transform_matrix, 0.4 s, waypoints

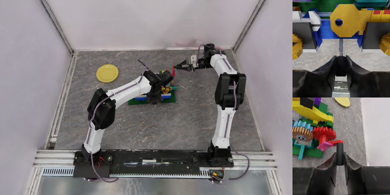R 490 -151 143, 7 97 -25, 85 7 52, 15. L 287 -6 94, 29 2 -96, 7 -100 0, 20. Camera -160 0 962, 48 4 -88, 2 -100 -3
right matrix: -0.518 0.853 0.070 0.490 0.250 0.072 0.966 -0.151 0.818 0.517 -0.250 0.143; gripper: 0.015
left matrix: 0.954 0.070 0.291 0.287 0.066 -0.998 0.024 -0.006 0.292 -0.003 -0.957 0.094; gripper: 0.020

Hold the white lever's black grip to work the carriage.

right matrix: -0.510 0.857 0.068 0.505 0.241 0.067 0.968 -0.150 0.826 0.510 -0.240 0.114; gripper: 0.000
left matrix: 0.941 0.078 0.328 0.290 0.080 -0.997 0.007 -0.010 0.328 0.020 -0.945 0.097; gripper: 0.000
